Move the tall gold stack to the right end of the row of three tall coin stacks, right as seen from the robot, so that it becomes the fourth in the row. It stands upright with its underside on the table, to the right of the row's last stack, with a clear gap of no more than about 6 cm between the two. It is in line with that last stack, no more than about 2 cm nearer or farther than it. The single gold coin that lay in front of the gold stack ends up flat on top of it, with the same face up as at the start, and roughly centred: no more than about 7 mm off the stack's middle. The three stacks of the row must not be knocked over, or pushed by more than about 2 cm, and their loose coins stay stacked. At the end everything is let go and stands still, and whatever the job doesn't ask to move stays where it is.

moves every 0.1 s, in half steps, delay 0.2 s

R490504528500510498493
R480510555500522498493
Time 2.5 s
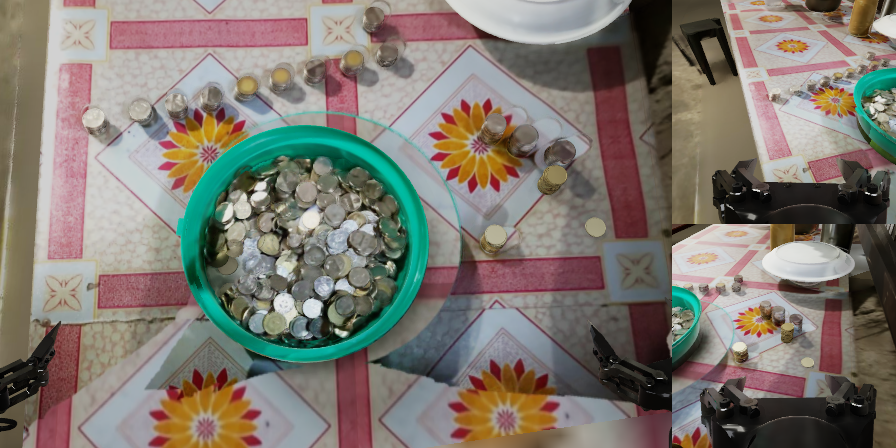C572 R580719299477558578596501528088e586667152 L420718298520559578597498476089e422672150

R461502570502522500495
R472496542502512500500e523534533
R476498544498514502492e531538546
R479512553492522499492
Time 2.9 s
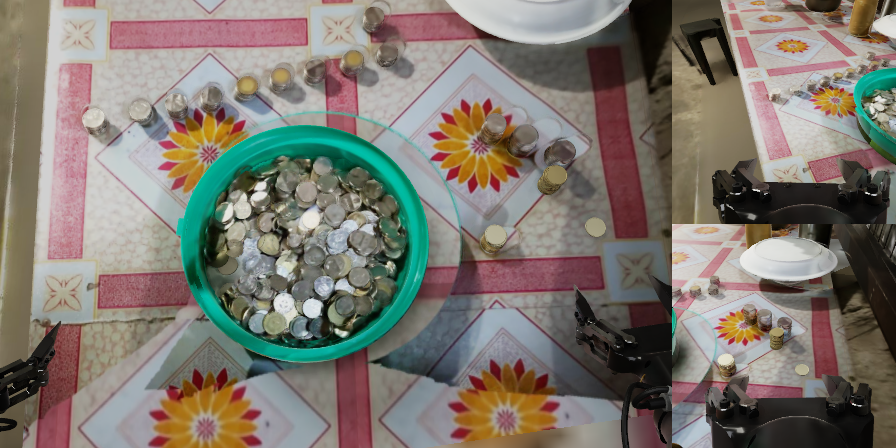C572 R577722310491559580599500511081e590678162 L420718298520559578597498476089e422672150

R472500560496520501494
R474508558490518499491e618518633
R477512564486524500492
R487508548490516497495
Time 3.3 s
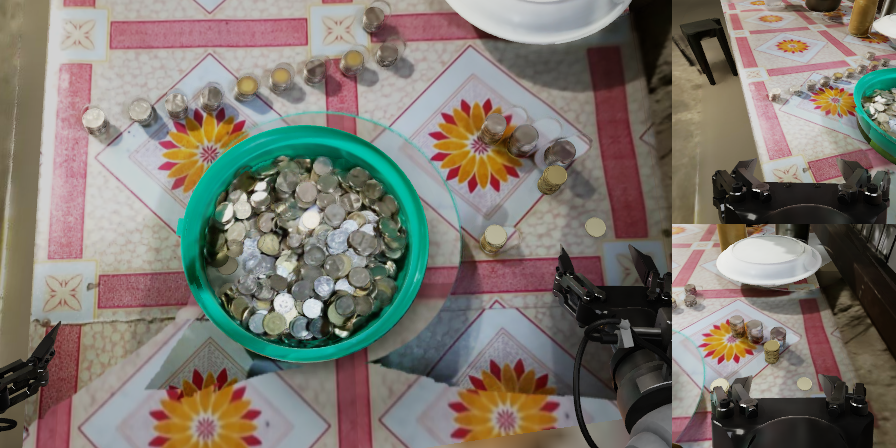C572 R574724320503564577600501496072e602683178 L420718298520559578597498476089e422672150

R485508549484514502492e546520639
R490516556474520504493e532526671
R495508567474516502488
R494508559472512504491
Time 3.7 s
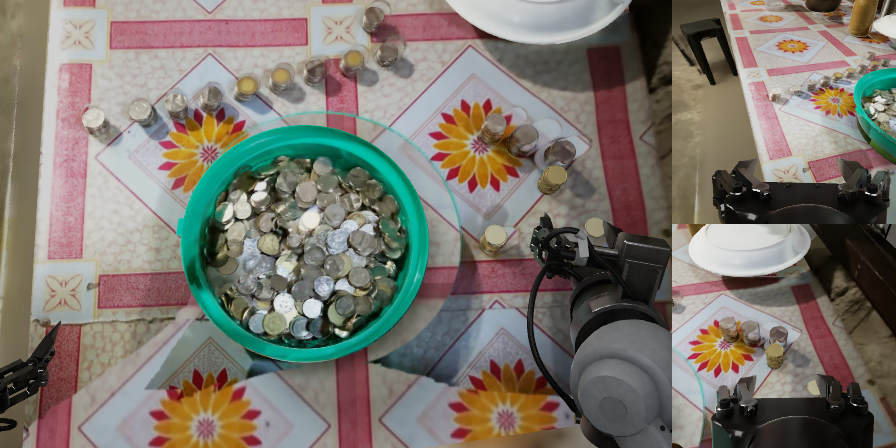C572 R571728331513576563598500480060e613689210 L420718298520559578597498476089e422672150

R499506536482508503494e511488595
R502506532482504504491e524466583
R503514524477504505492
R510504531480506503495
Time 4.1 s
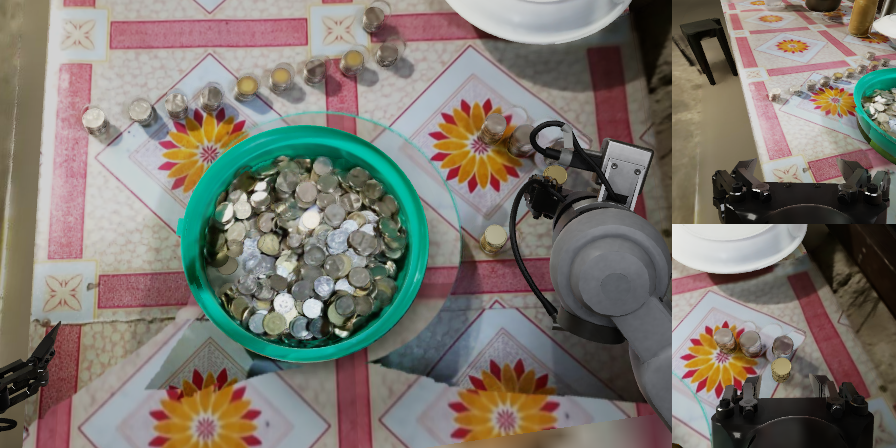C572 R569730338512587549597501475050e617686235 L420718298520559578597498476089e422672150

R507508523480502503500e539420579
R509508519480500503500
R510506517482502503500
R506506513484502502500e510458543
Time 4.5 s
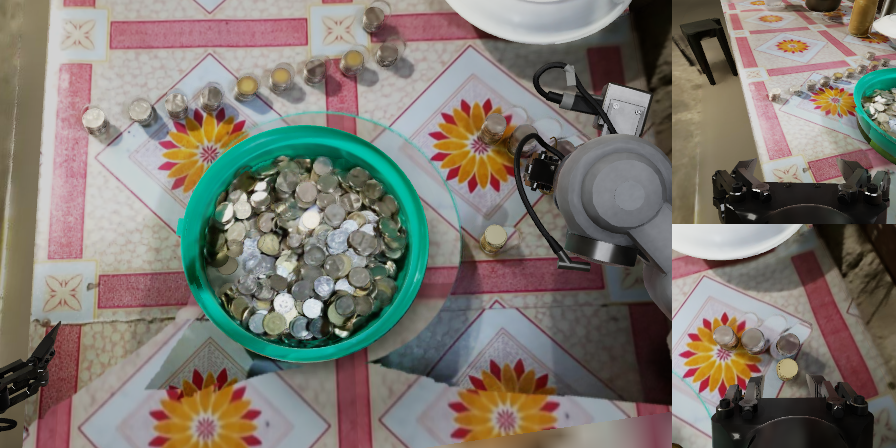C572 R569732341509593537597500474047e622675248 L420718298520559578597498476089e422672150

R508508511482500503500e510450545
R507510509478498505500
R509510509477498505500
R507506507488500502500e502468530
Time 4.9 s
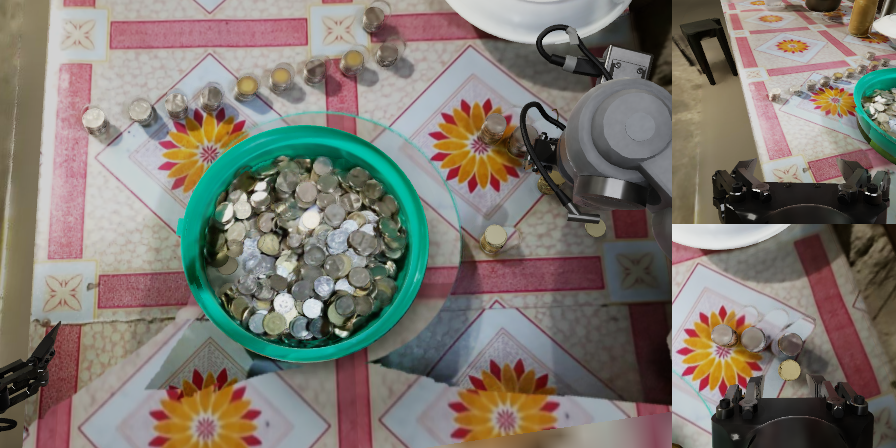C572 R569734343506597523597500475047e623667257 L420718298520559578597498476089e422672150

R505500507e502482512
hold
hold
hold
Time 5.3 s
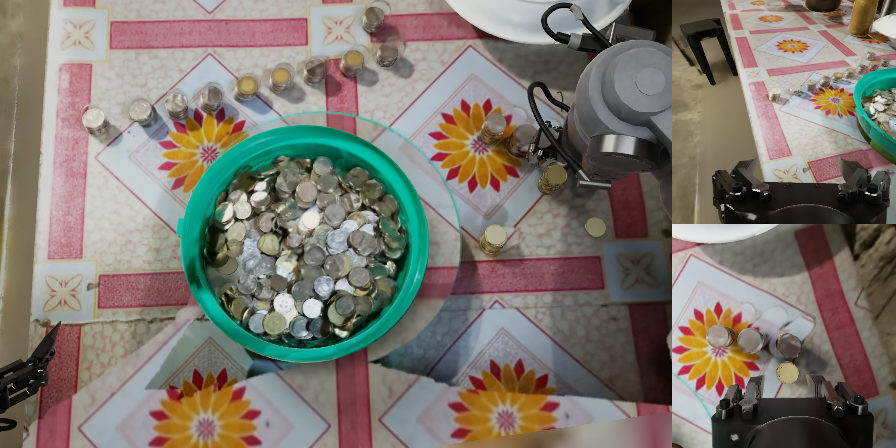C572 R569734344505598518597500475047e623664261 L420718298520559578597498476089e422672150

hold
R504514499
R506526499
R506530497
R504524497e509474507
R502514498e512462512
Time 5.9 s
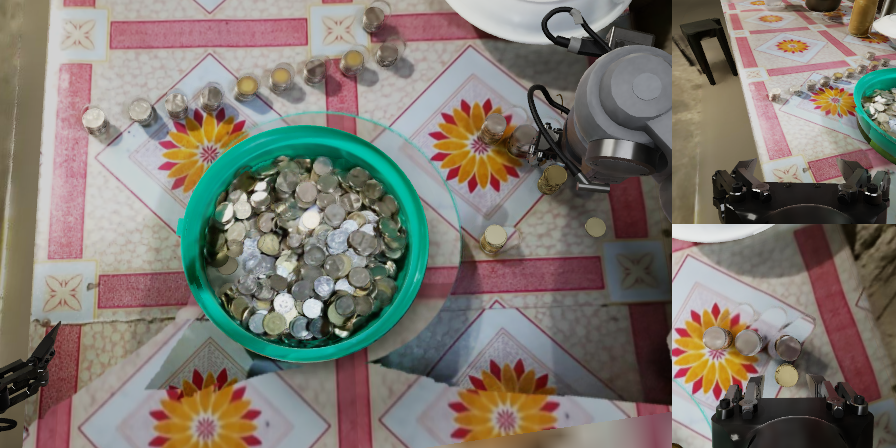C572 R570738344505598518597500475047e623663261 L420718298520559578597498476089e422672150

R508508501
R503510504
R502514502
R498516500e504472514
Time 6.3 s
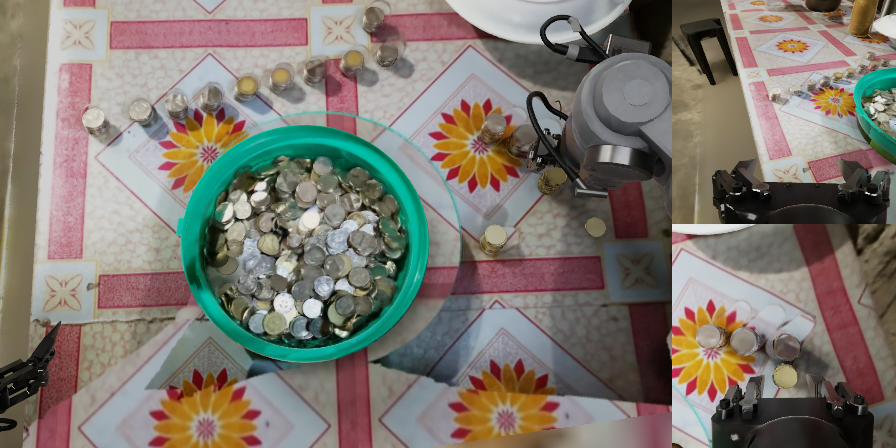C572 R571740344505598518597500475047e625658262 L420718298520559578597498476089e422672150

R498516500e504466516
R508508503
R504504501500500500460
R502502500500500500460
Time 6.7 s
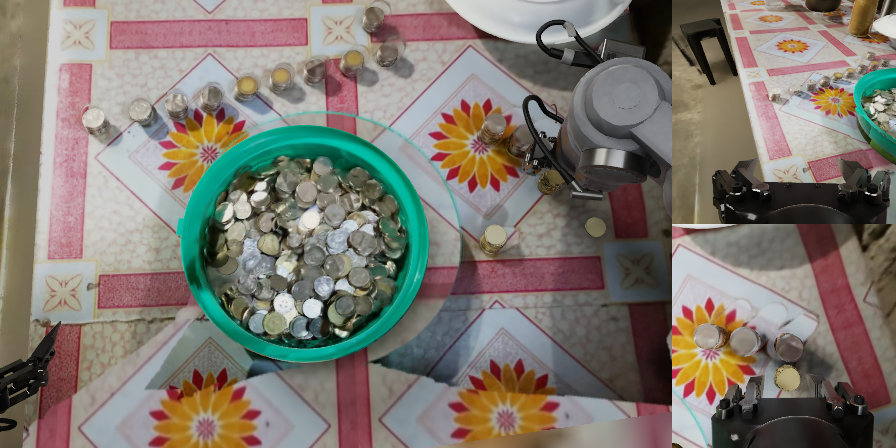C572 R570743344505598518597500475041e625656263 L420718298520559578597498476089e422672150

R502502500500500500465
R502502500498500500474
R502502500498500500474
R504502499500500500474
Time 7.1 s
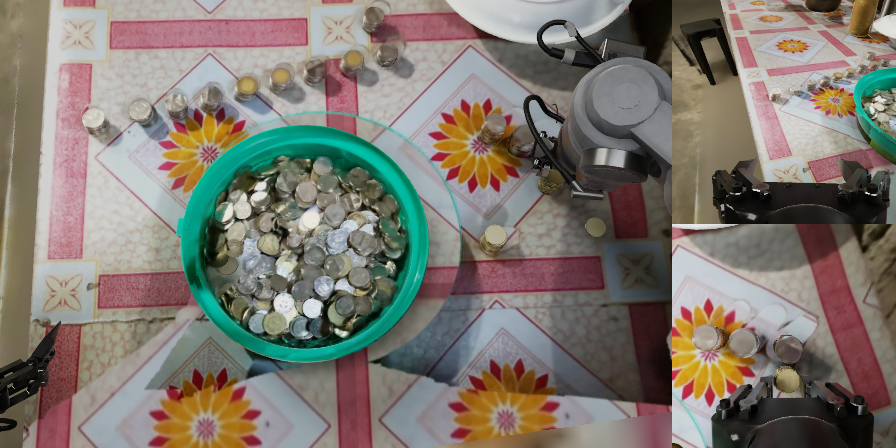C572 R570743344504598518597500475027e625656263 L420718298520559578597498476089e422672150

hold
hold
hold
hold
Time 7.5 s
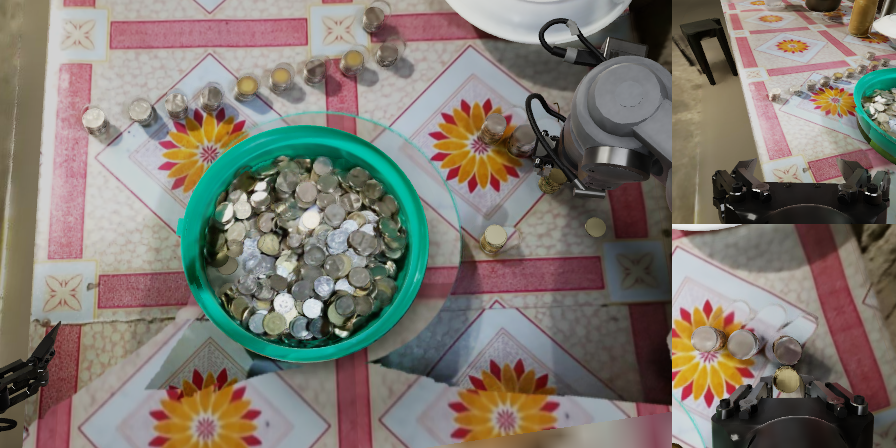C572 R570743345504598518597500475027e625655263 L420718298520559578597498476089e422672150

R501488494
R505474491
R526470498500488500490
R548470507502476500490e527442480
R565482517502474500490e525356505
R566490521502476498490
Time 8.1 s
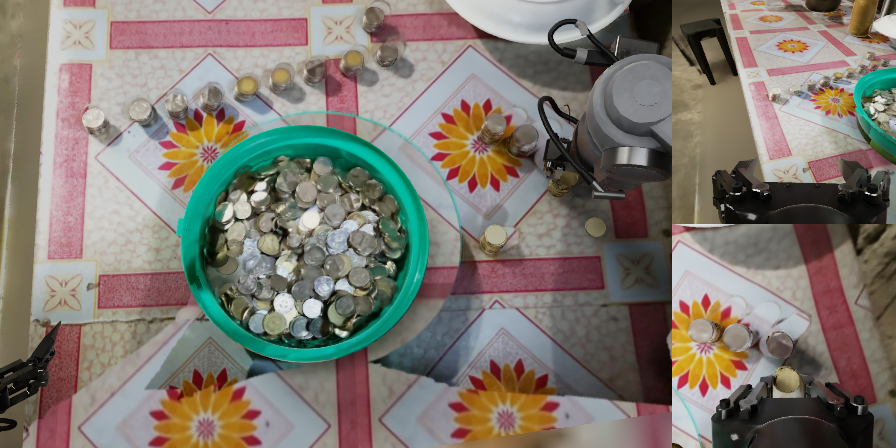C572 R576739343502598518599501486027e628645262 L420718298520559578597498476089e422672150

R559492516500482498490e494346529
R558492528499484496490e477364538
R544496538501484496490e464394545
R530494540503486495490
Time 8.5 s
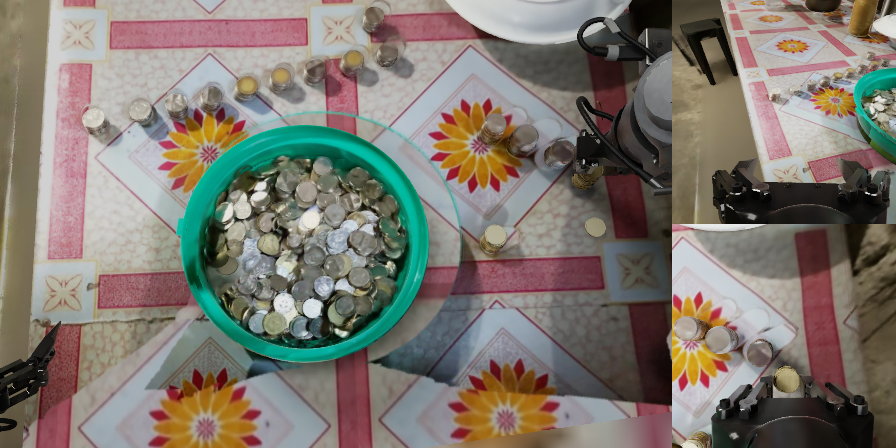C572 R582739346499599517600502498027e628626265 L420718298520559578597498476089e422672150

R518498530502490498490
R509498519e475466526
R504502514e477470523
R504506512
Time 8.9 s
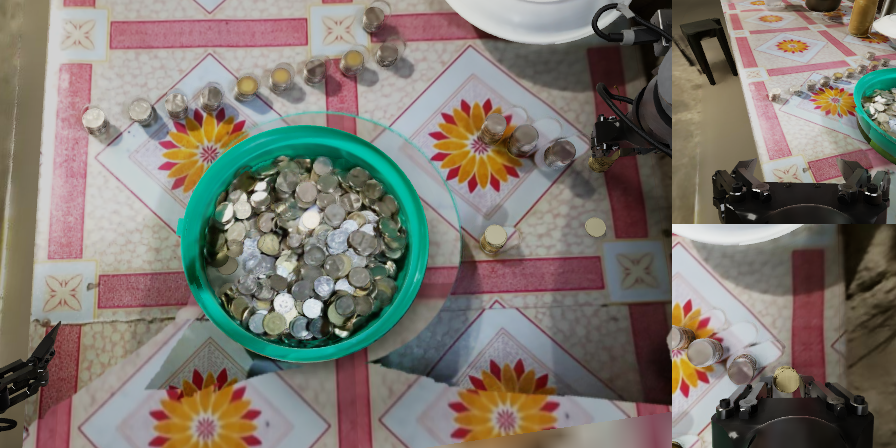C572 R586740351499598518600500506027e623615272 L420718298520559578597498476089e422672150

R503508510
R501508510e477480523
R499506508e471470526
R503500510
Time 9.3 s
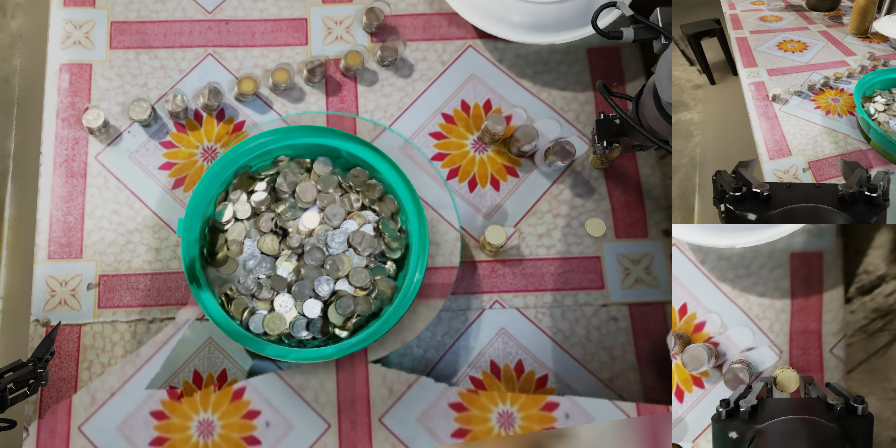C572 R586742352498598518600501506027e620611275 L420718298520559578597498476089e422672150

R503502508
R501502506
R499504504e473474520
R499500506e474474520
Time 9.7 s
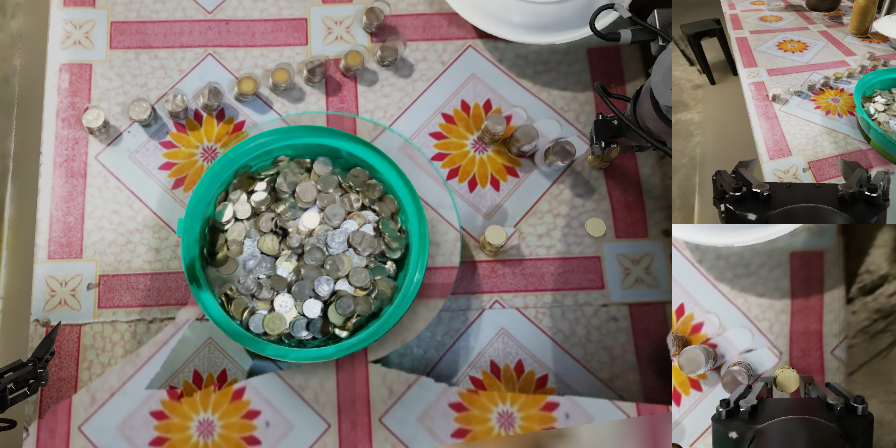C572 R586743352499598518600500506027e616608278 L420718298520559578597498476089e422672150

hold
hold
hold
hold
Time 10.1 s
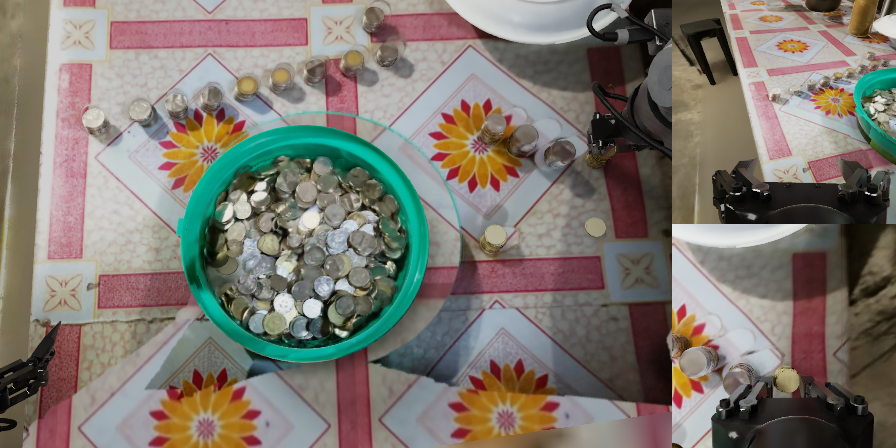C572 R586743353499598518600500506027e614606280 L420718298520559578597498476089e422672150

hold
hold
hold
R500500500500500500514
R500500500500500500513
R500500500500500500511
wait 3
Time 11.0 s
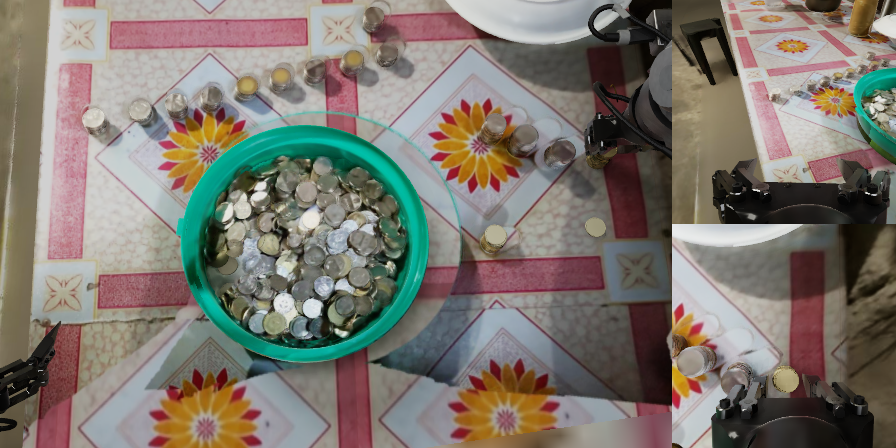C572 R586743353499598518600500506038e615605279 L420718298520559578597498476089e422672150

hold
R500490484
R501480465498500498500
R496486440494498501500e507468477
R488494431492498501500e503468479
R492498443
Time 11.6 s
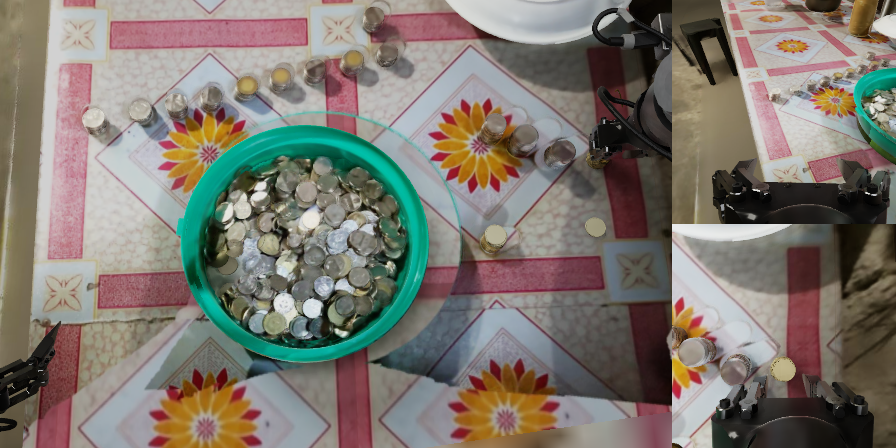C572 R587740347499599517600500506038e616603276 L420718298520559578597498476089e422672150

R490502455496500501500
R492508457e492480499
R490508461496500501500e484476504
R491506467
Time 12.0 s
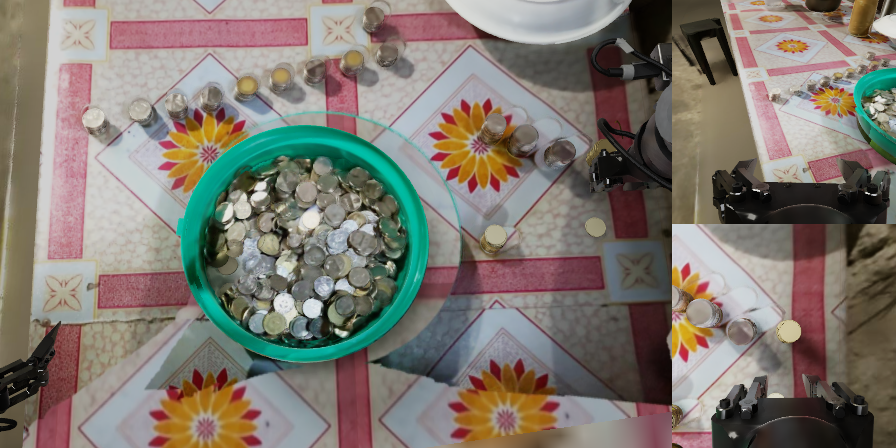C572 R585741338500599514600500505038e616599274 L420718298520559578597498476089e422672150

R492504475
R496502482
R496506488496500501500e478482515
R497510490e469480523
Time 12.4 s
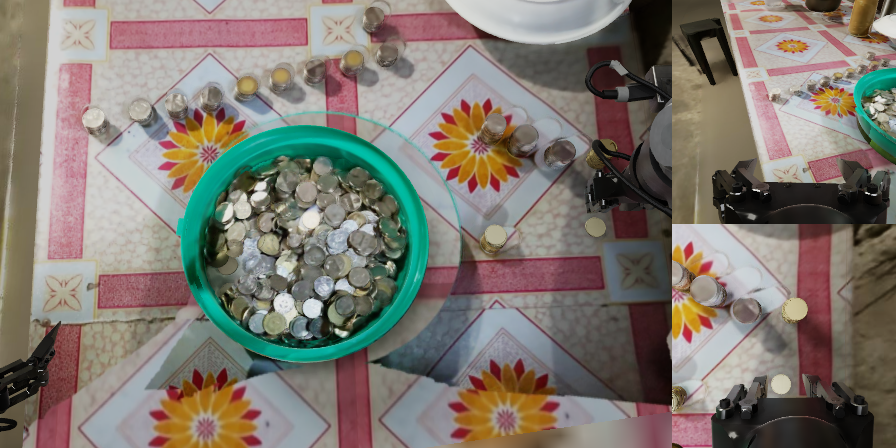C572 R584742332500599512600500506038e614596275 L420718298520559578597498476089e422672150

R501508492
R503508490
R496510488496500501500
R496510488e478490517
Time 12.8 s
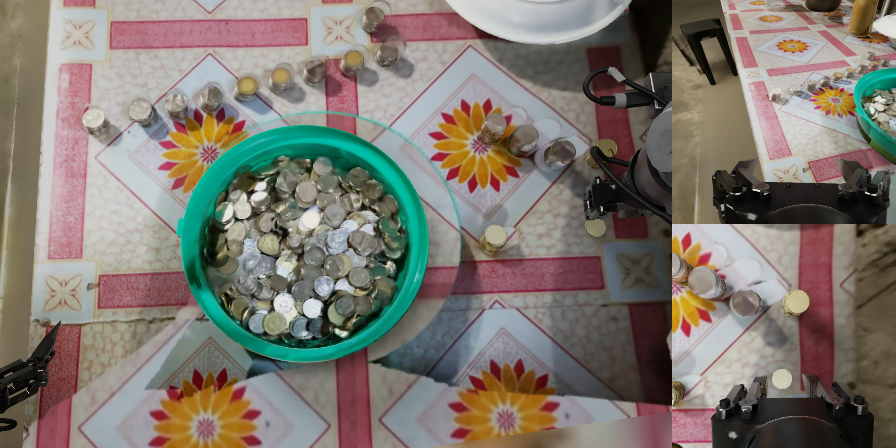C572 R584743331500599511600499506038e611594277 L420718298520559578597498476089e422672150

R497506494e478488515
hold
hold
hold
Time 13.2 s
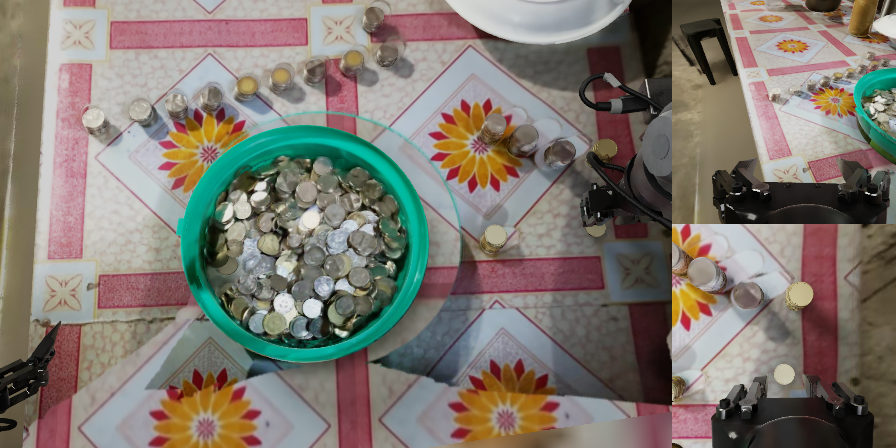C572 R584744330500600509600499506038e609594279 L420718298520559578597498476089e422672150

hold
R498504500
R498510500
R496514501
R496512501
R498510500e482496515
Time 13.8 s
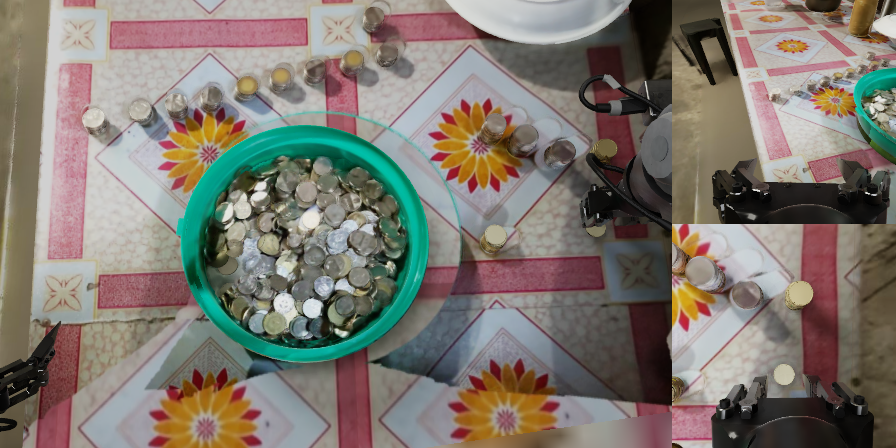C572 R584746330500600510600499506038e608594280 L420718298520559578597498476089e422672150

R500508500e480494515
R504506499
R502506500
R500508498
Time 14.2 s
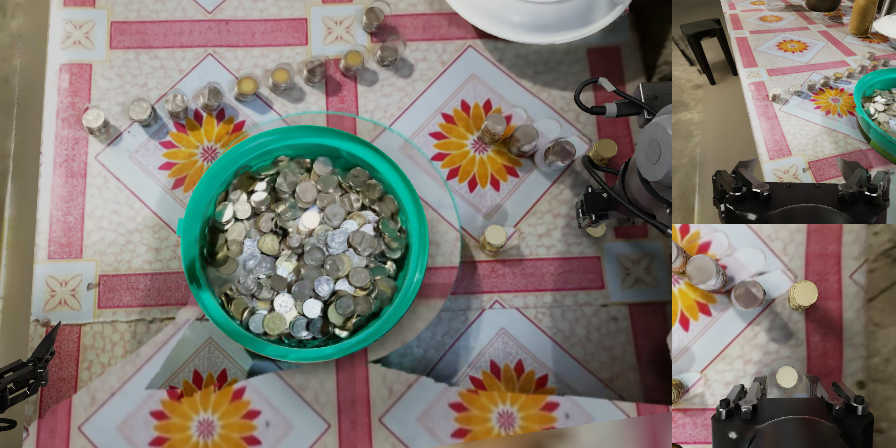C572 R583747330500600510600500506038e606594282 L420718298520559578597498476089e422672150

R500508498
R500506500
R500508500e487498510
R500510498e486498512
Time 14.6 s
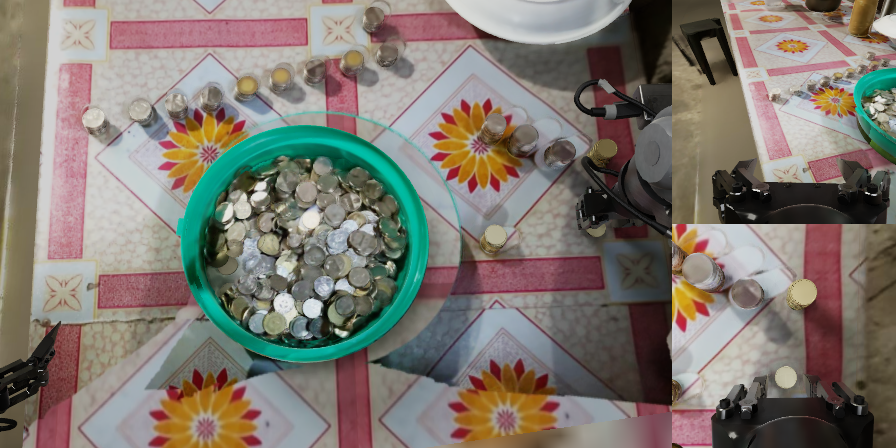C572 R583748331500599510600500506038e605594283 L420718298520559578597498476089e422672150

R500500500
R500500500
R499506496
R500504498
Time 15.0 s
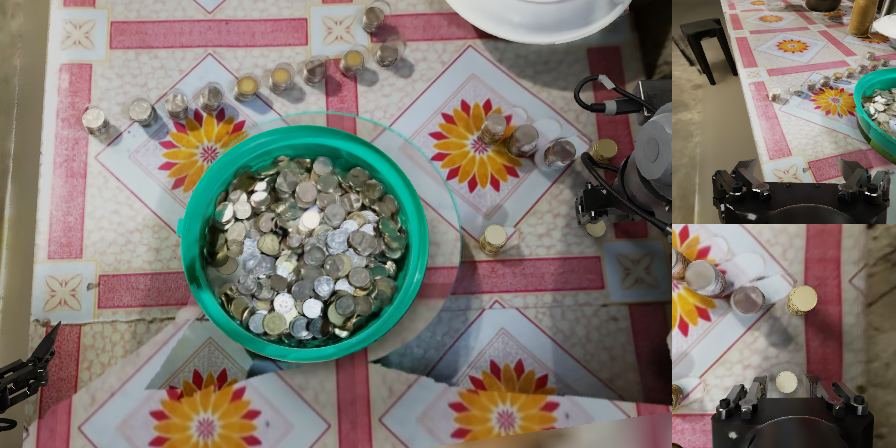C572 R583747331500599510600500506038e604593283 L420718298520559578597498476089e422672150

R500502500502500500495
R500502498502500500495
R497502496500500500494
R499502494498500500494
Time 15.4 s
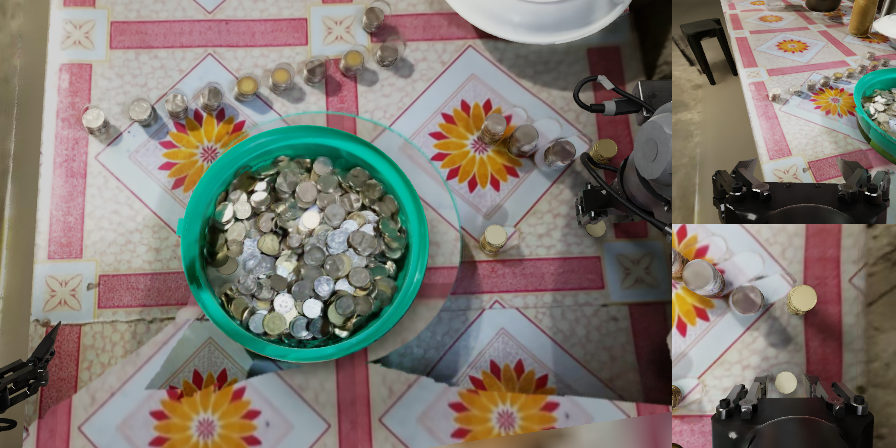C572 R583748332500599511600499506035e604594283 L420718298520559578597498476089e422672150

R499502496498500500494
R499502496500500502494
R500502498500500502494
R499502496500500500494
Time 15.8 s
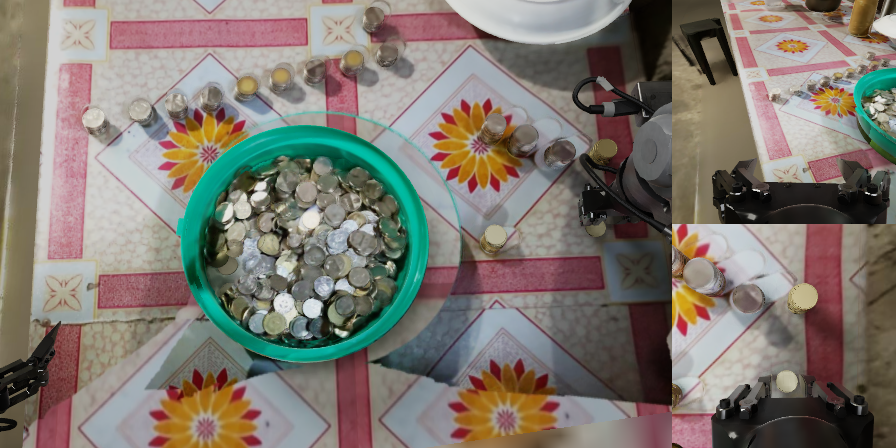C572 R583748331500599511600500506027e604594283 L420718298520559578597498476089e422672150

R499502496500500500494
R499502496498500500494
R499502496498500500495
R500500498500500500495
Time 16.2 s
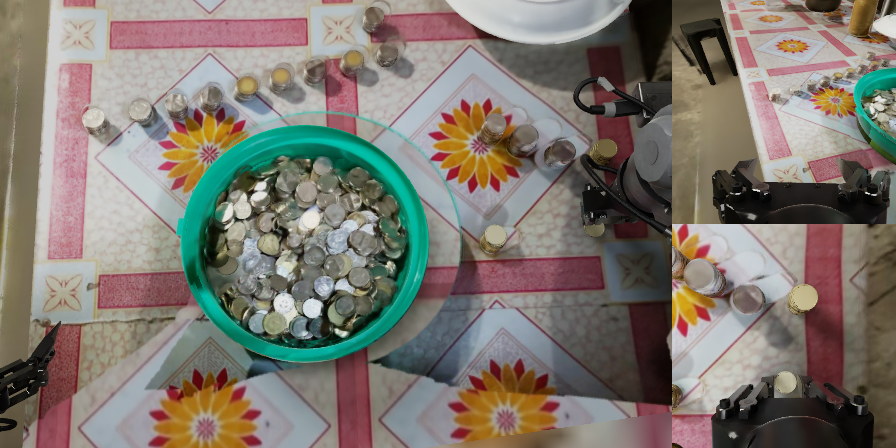C572 R583748331499599511600500506024e605594283 L420718298520559578597498476089e422672150

R500500498500500500507
hold
R500488498
R500474498
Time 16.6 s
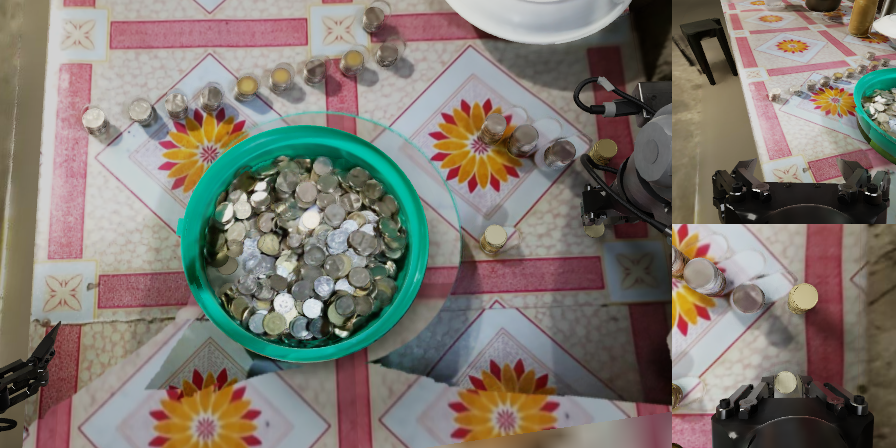C572 R583747331499599510600500506024e605593282 L420718298520559578597498476089e422672150

R501456506
R502448512
R505452538
R508462553
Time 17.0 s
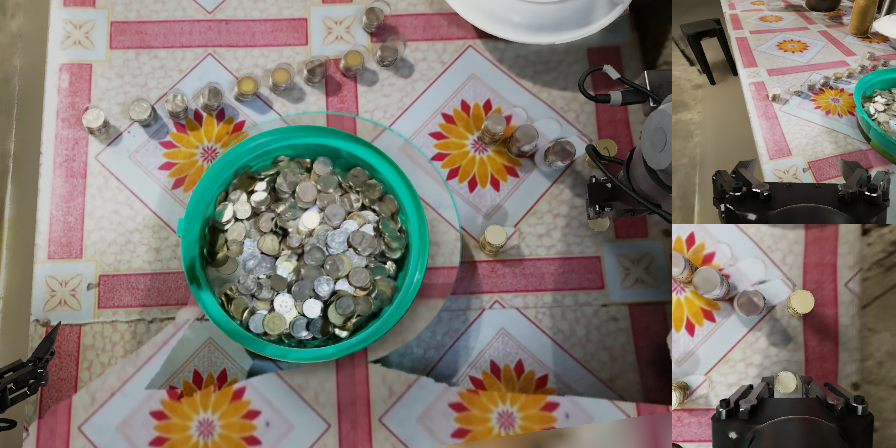C572 R583740333500599510600500506024e604590281 L420718298520559578597498476089e422672150

R512474569e467494523
R509488565e464500531
R513498547
R511502535
